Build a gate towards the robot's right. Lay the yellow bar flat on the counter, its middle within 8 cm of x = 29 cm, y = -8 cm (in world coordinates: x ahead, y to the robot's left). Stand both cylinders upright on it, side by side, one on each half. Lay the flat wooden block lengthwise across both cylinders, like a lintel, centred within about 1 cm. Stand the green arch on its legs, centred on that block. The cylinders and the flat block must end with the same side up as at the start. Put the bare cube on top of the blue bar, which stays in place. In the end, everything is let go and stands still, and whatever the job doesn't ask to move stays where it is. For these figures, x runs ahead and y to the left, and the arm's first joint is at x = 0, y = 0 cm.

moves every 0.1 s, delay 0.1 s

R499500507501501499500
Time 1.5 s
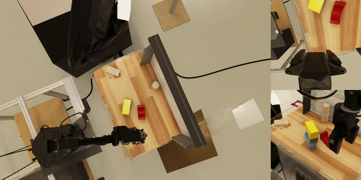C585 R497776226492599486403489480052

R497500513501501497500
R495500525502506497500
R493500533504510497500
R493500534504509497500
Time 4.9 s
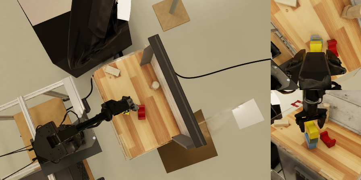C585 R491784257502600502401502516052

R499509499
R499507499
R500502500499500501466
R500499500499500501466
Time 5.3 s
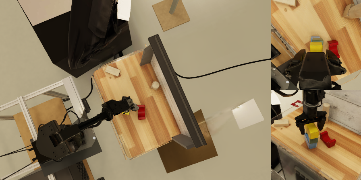C585 R491786257502600502401501517040

R500499500500500501478
R500500500500499500490
R499501499499499501490
R500500500499500501490
R501493499
R500487498
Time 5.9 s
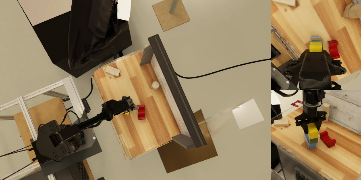C585 R490786256500600501401500517028

R508486493500506500490
R517487486501513499490
R522494482500517498490
R523500478500520499490
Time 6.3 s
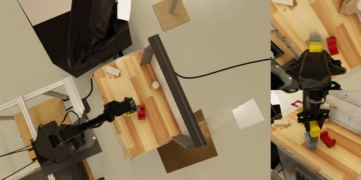C585 R493782254499600501403499525028

R522505479500520500490
R523508478500520500490
R522510478499519500490
R522510478500519500490
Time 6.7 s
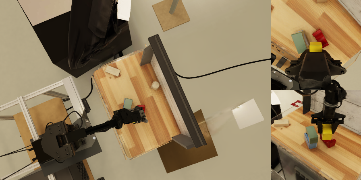C585 R502784246500600501415499553028

R522511479500519500490
R522511479500520499490
R521512479500520499490
R521513479500520500490
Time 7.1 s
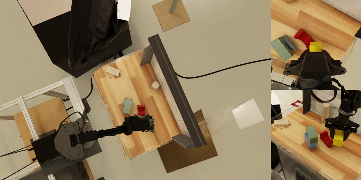C585 R509788239500600501431500573028

R520515481500518500490
R517514483500514500490
R513511487500511499490
R509511491500507499490
